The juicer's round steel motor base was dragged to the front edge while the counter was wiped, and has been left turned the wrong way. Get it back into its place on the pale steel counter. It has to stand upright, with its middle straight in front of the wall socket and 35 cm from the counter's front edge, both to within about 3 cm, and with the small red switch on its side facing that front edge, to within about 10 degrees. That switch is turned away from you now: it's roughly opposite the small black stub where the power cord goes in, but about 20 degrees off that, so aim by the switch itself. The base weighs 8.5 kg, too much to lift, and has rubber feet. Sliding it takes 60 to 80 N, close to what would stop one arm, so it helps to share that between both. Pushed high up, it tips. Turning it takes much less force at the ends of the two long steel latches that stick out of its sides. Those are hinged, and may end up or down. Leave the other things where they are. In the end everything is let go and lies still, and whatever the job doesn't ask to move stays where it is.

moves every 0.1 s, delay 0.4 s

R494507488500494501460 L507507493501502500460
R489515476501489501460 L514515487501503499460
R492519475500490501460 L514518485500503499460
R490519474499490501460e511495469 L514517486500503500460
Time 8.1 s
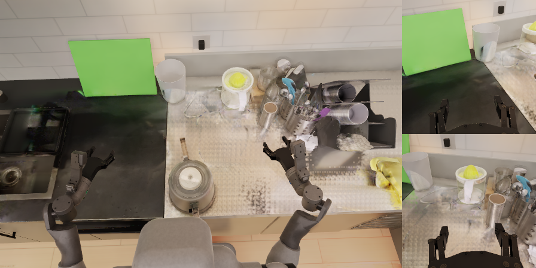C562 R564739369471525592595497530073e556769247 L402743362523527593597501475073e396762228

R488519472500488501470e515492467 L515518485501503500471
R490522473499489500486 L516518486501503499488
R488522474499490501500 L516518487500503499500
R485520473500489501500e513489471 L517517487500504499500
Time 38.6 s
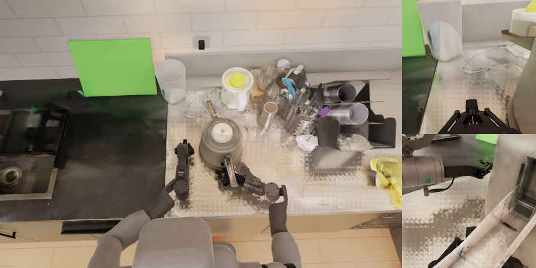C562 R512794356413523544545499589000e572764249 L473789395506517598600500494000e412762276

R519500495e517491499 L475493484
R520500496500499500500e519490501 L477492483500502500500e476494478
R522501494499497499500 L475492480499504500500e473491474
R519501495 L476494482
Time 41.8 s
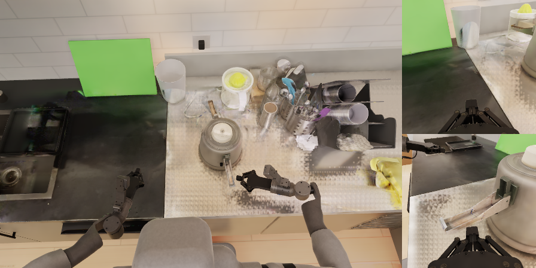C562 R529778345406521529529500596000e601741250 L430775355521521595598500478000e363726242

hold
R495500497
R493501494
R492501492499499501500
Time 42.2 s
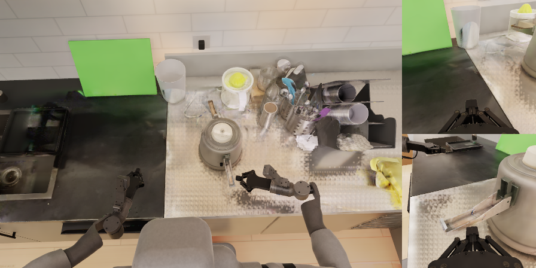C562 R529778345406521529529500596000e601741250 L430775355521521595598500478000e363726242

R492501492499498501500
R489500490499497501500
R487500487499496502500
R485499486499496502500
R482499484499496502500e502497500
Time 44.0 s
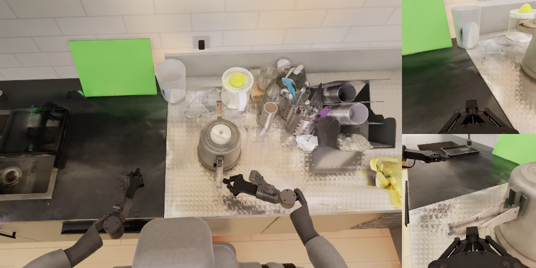C562 R515777342409519537538498593000e601741245 L430775355521521595598500478000e363726242

R497501497
R499501497
R503501500
hold
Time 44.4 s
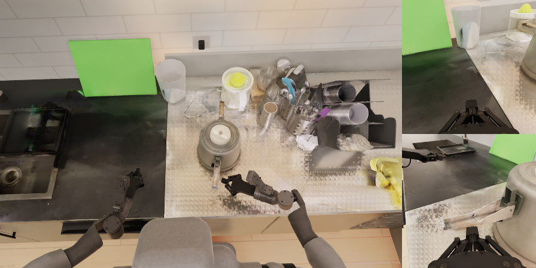C562 R513776341410519538539499592000e601741244 L430775355521521595598500478000e363726242

hold
hold
R510499495499501499500 L514493500495504503540
R518497490499502499500 L527486500491507505540
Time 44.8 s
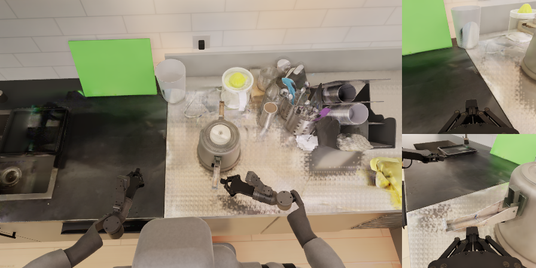C562 R514776341410519538539499592000e602740243 L431775354522524595597501478005e363725242

R516499491 L526481502494507504534
R516499493499502499500 L526483501494507503514
R519496494499503500500 L531485499491507504500
R518497495499503499500 L530482500493506503500
R518497498499504499500 L530482500493505502500
R521494501499505499500 L533485499491504502500
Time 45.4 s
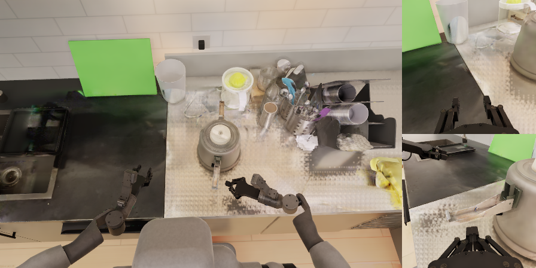C562 R520775338410520540541500591000e604735240 L439772354527535590595504470042e363726245

R519496501499504499500 L532484500493504501500
R518495501500504499500e502492489 L533486500493504501500
R519493502499506499500e501492486 L535489498491503501500
R517494502499506499500 L534489498493503500500e532533531
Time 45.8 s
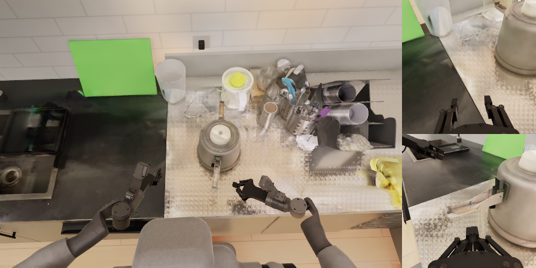C562 R528773337413521545546501589000e607730236 L451767352531549581593504462043e367733252

R517494503499506499500 L534492498493502500500e537530532
R519492505499506499500 L536496496491500500500
R517493504499506499500 L534495497493500500500
R517493505500507499500 L534497495492499499500e527502537
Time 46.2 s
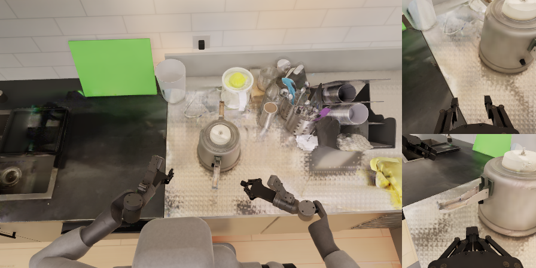C562 R536770338417522551553501585000e608725232 L465764350532561573591502458043e380746265

R518491506500508500500 L536500493491497498500e497450562
R516492506499507500500 L532499494493497499500
R515492507499507500500 L523500497494495502500
R516490510500508499500 L529501494493494500500
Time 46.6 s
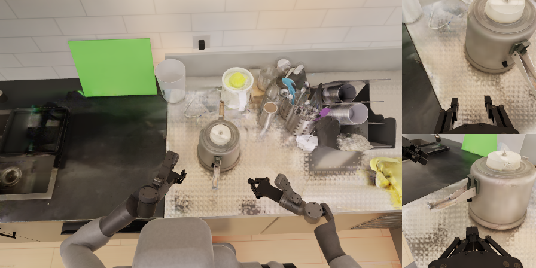C562 R542767339422524557559501581000e608723228 L476763348531569566592496461043e390747278

R515490509500507499500 L526500496495495501500
R514490509500507500500 L528502494494494500500e530452533
R515490511500509500500e494506491 L531504492493493499500
R513490510500508499500 L528502493494494499500
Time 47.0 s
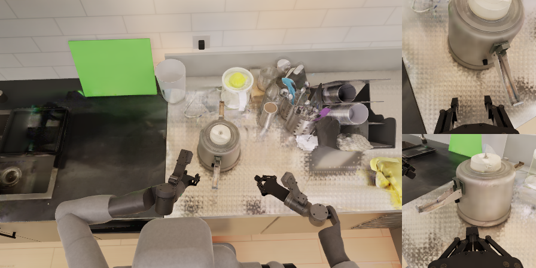C562 R550763343429525566568501573000e607723223 L491764343528577558595488471043e395724301

R513489512500507499500 L527509493494494499500e532485515
R513489513500508500500 L526513494495494499500
R512490512500507500500 L524514493495496499500
R508491510500505500500 L513516498497498500500
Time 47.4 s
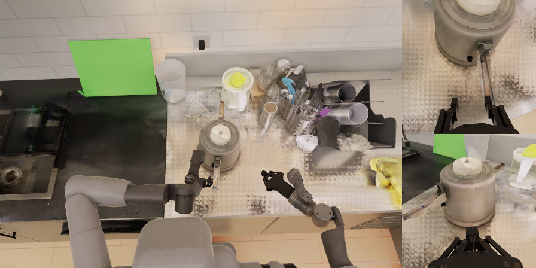C562 R556759347436525573576501566000e605723221 L502766339524582552597483482043e408711311

R506492509500505499500 L504517501
R505494507501504499500 L501516502
R504495505 L501513501
R504496504500502500500 L501511501e501497501
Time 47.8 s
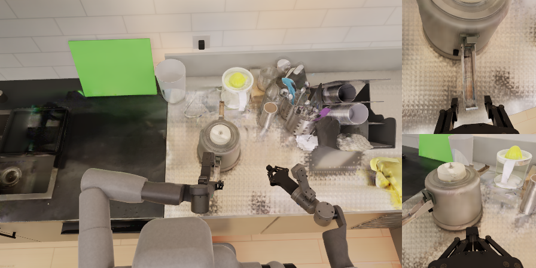C562 R560756350443526578581501559000e605724220 L509771338522584549598482488043e416710314

R504497505500503500500 L501509500e501496501
R502497504 L500507501
R502497503 L501507501
R502497503500502500500 L501507501
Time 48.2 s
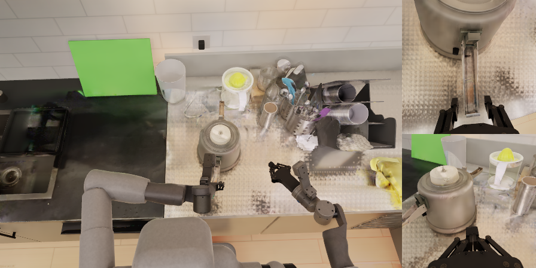C562 R562754353446526580583500556000e605724220 L510777339522585549598482488043e417712314

R502497503 L501507500
R501498502 L501504500
R501499501 L501502499
hold
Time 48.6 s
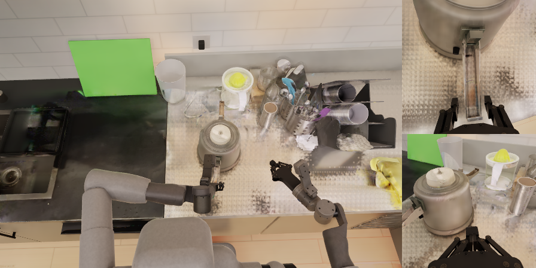C562 R563753354448526581584500554000e605724220 L510779339521585549598482488043e417711314

hold
hold
hold
hold
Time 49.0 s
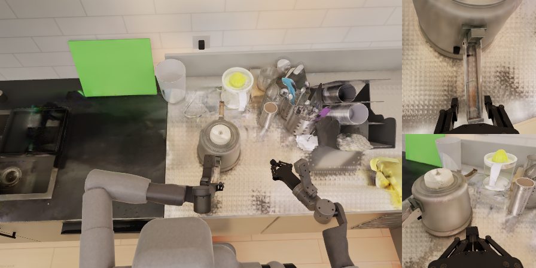C562 R563753354448526582585500553000e605725220 L510780339522585549598482488043e416712314

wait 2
L494501502
L489502503
L486502504500499501500
L486502504500498502500
L482504505500497504500
L477505508500496505500
L471505511500496506500
L467505513500496506500
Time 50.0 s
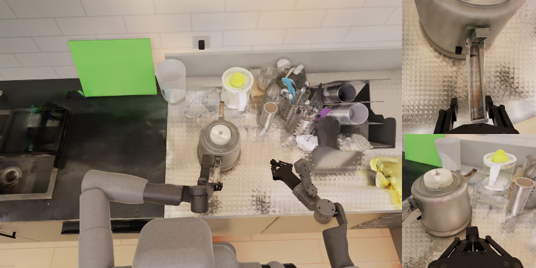C562 R563753354448526582585500553000e605725220 L508780340523584549597480488046e414712313

L467504514501498506506
L467504514502500506500
L464503515503502506500
L461502516503503507500
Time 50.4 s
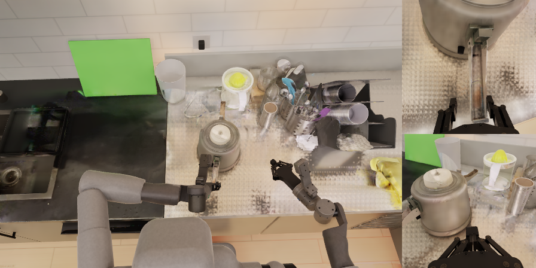C562 R563753354448526582585500553000e605725220 L504780340522585548597482486048e411710312

L458502518504505507500
L458501519505506507500
L457500520505506507500
L455499523506508508500e469489482
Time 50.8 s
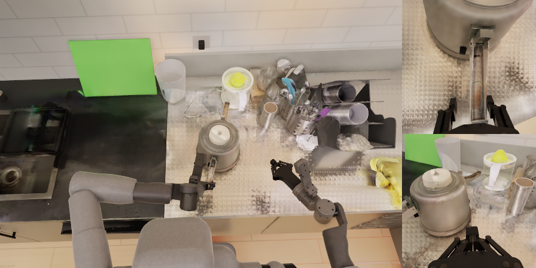C562 R563753354448526582585500553000e605725220 L498780342524585548596486477048e405708310

L449500525505506509500
L433500532507507511500e458487474
L437499531506504510500e464490475
L425498535508507512500e453486469
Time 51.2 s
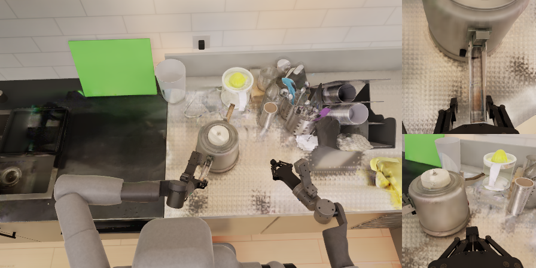C562 R563753354448526582585500553000e605725220 L497780342529583547593486467045e397705307

L442499526505501509500
L455499524505506508500e477491480
L456498526503507506514
L459499528503507506496
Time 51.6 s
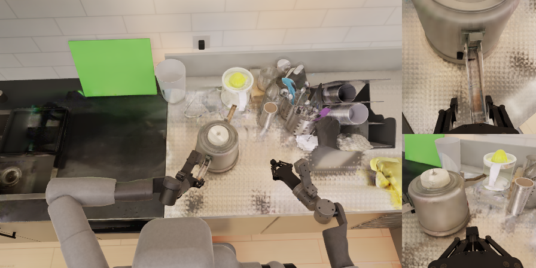C562 R563753354448526582585500553000e605725220 L484779348531582548588495452045e389703303

L456500532504506506491
L452500535505505507489
L454498537506505507494
L460496536506506506500
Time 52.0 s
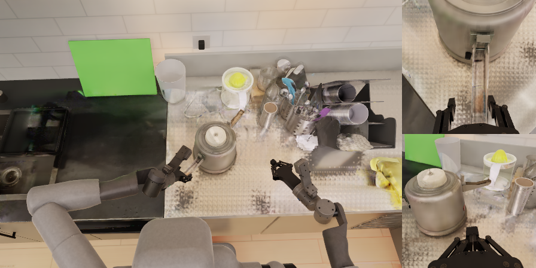C562 R563753354448526582585500553000e605725220 L476778353537582544577499436052e382700297

L460496537505506507500
L457495540506506508500
L460495539506506508506e498497497
L464495537506506507500e500498499
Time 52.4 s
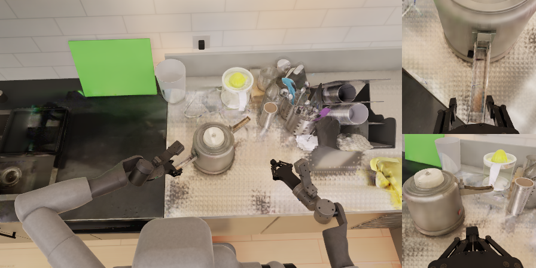C562 R563753354448526582585500553000e605725220 L468779360541582540565504424048e378698293

L466496536505506507500
L468496535505506507500
L465496541507509508500e507492507
L462493546508507508500
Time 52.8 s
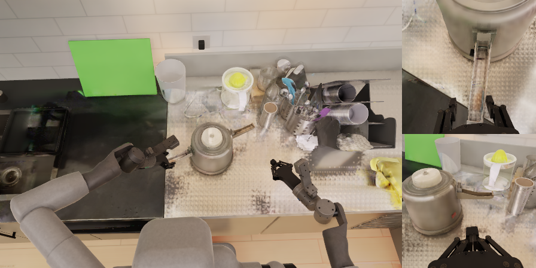C562 R563753354448526582585500553000e605725220 L461778369542583536553510416048e379695294

L464493545508505509500
L471495539506506509500
L475495537506507508500
L475493539507507508500
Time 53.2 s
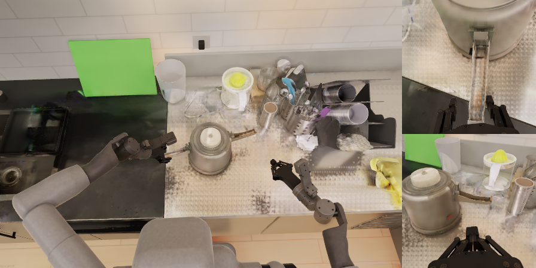C562 R563753354448526582585500553000e605725220 L457778377544583533538515409048e382694296

L475491541508506508500
L476490541508505508500
L472488556511510510500e525503519
L475488555511507509500e524507517
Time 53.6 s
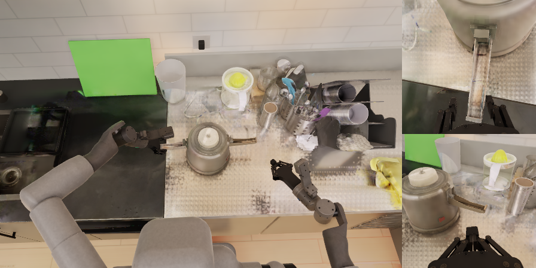C562 R563753354448526582585500553000e605725220 L454778384544586527521520404047e389692302

L479490547510507508500e522508515
L484489548511506507500
L483489553512508508500e530509517
L487489550512506508500
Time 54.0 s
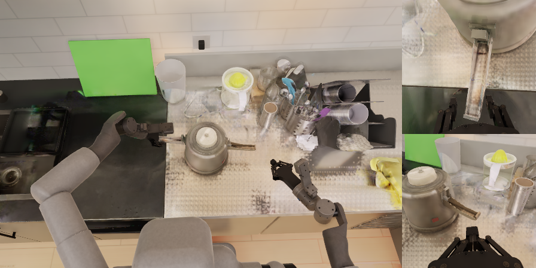C562 R563753354448526582585500553000e605725220 L452778393541587525504526403046e395693306

L488490544512506507500e529511513
L491489547513505507500
L493490539511504506500
L495490536511505506500
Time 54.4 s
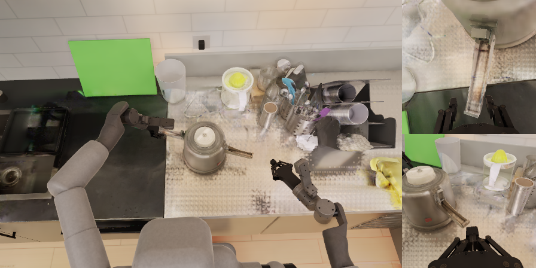C562 R563753354448526582585500553000e605725220 L452777405539588527486535407047e405696311

L494489538511505506500e536516509
L499491531510502504500e533515507
L500492521507500502500
L498495512504499502500
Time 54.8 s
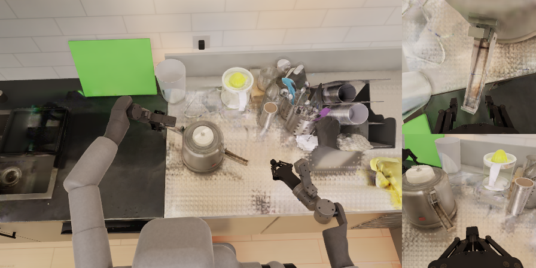C562 R563753354448526582585500553000e605725220 L452776413537588531475541412046e414700314

L497496506503498500500
L496499501
L496501498501499500500
L497503495
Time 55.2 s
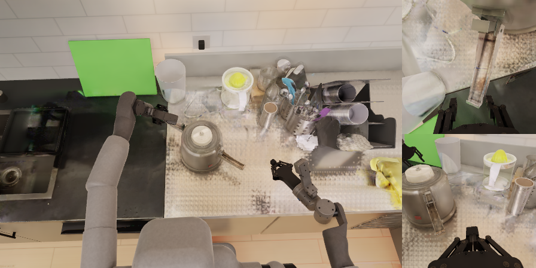C562 R563753354448526582585500553000e605725220 L454776419533587535469545416047e422704316

L499504494499500501500
L497504495
L498504495498500501500
L498504495e495500499
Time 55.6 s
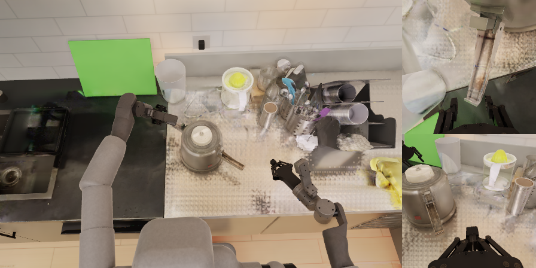C562 R563753354448526582585500553000e605725220 L453777418533587537470546417044e419702315

L500502497
L502502495
L503502492
L505502490
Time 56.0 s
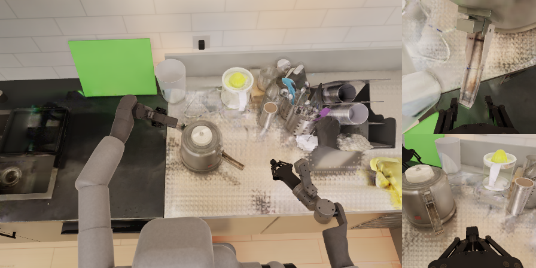C562 R563753354448526582585500553000e605725220 L453778416532588535470545416045e417701315

L500500500500500500500
L500500500
hold
hold
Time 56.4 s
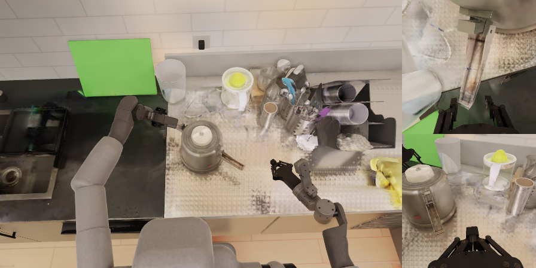C562 R563753354449526582585500553000e605725220 L453777416532587537471546416046e415700314

hold
hold
hold
hold
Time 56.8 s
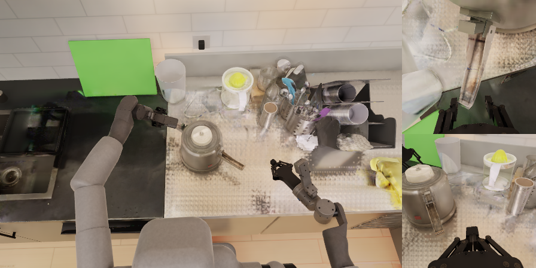C562 R563753354449526582585500553000e605724221 L453777416532587537471546416045e414699314

R496505500499496499540 L496486495
R493510499498492498540 L492472492500499500500
R491513499497490497535 L489467489
R489516499496488496515 L487480484502494497500
R485519499496486496500 L489489478504488493500
R483522499496485496500 L492498478503485491490
R480524499496485495500 L497499484504485490460
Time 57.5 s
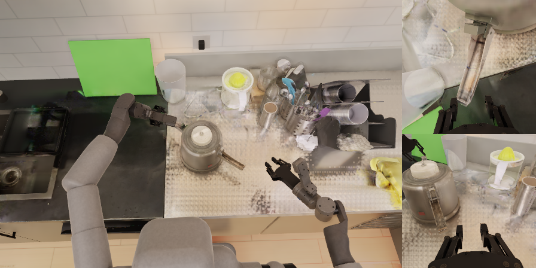C562 R560757354440530574578500563040e608721227 L450768412532587538473546415044e405694310

R478526499497487496500 L499500489504486490460e473511483
R476526499497488497500 L498501490503486491475e477514484
R484519499497493497500e498509517 L500501494502490493496
R484513504500497498500e493524506 L500501495502491493500
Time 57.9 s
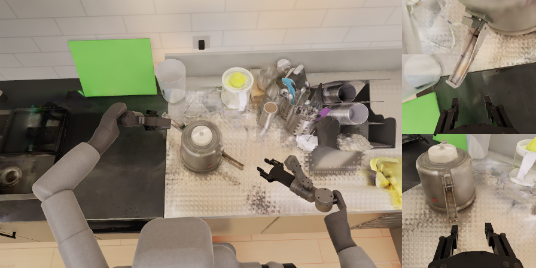C562 R553764353430537561565500576042e612717237 L446767406533582547494551414025e393691304

R480515505 L498501496503489493500
R480515504 L498502495502490494500
R489507503 L500501497501495496500
R492506505 L500500499501496497500
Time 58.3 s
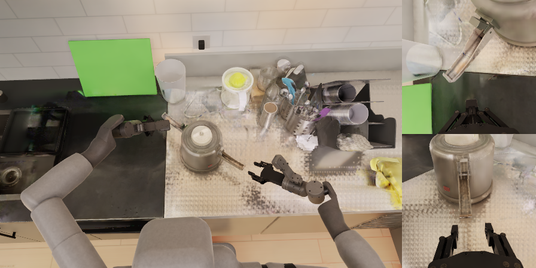C562 R545773353425542552557499582042e613717246 L446768403533577555515553417000e385694299

R492507507 L499500500502495497500
R491507507 L499500499502495497500
R493505506 L498500499501495497500
R495504505 L498499499501496498500
